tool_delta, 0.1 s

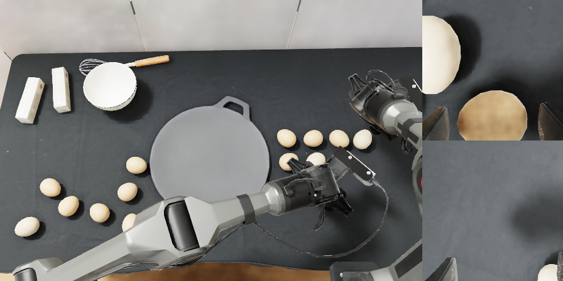R 366 778 401, 37 86 37, 47 17 -87, 65. L 233 828 228, 25 94 25, 70 0 -72, 60. Camera 866, -2 92 38, 100 2 0

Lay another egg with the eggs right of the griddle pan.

R500500500500500500499 L510499462500500499504
